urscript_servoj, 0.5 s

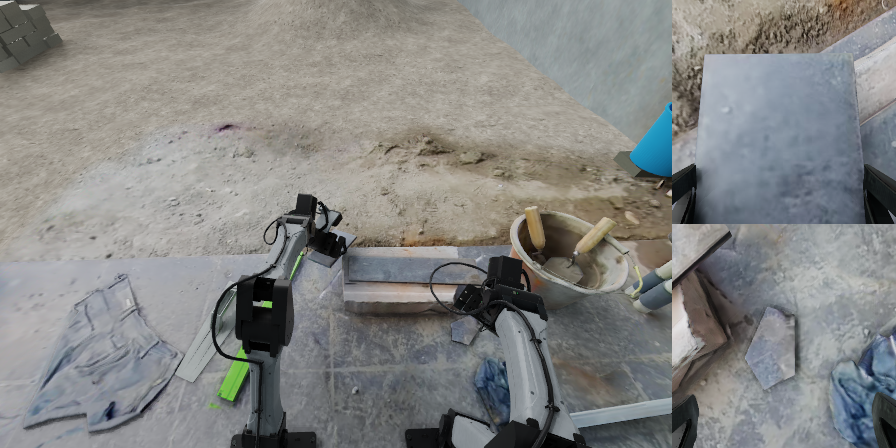R joints -20 71 58 -56 10 23, 248 -324 160, 29 -28 -92, -70 -71 0, 98. L joints -9 124 108 -47 23 16, 507 58 129, 34 -45 -82, -55 -81 21, 89. Camera -46 44 868, 66 0 -75, -2 -100 -2
servoj([-0.3511, 1.2381, 1.0183, -0.9751, 0.1713, 0.4050]) # right
rq_move(1) # right
servoj([-0.1637, 2.1710, 1.8878, -0.8237, 0.4018, 0.2874]) # left
rq_move(23) # left

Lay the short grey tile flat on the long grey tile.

rq_move(0) # right
servoj([-0.2622, 2.2871, 2.0350, -0.9082, 0.5012, 0.4476]) # left
rq_move(128) # left
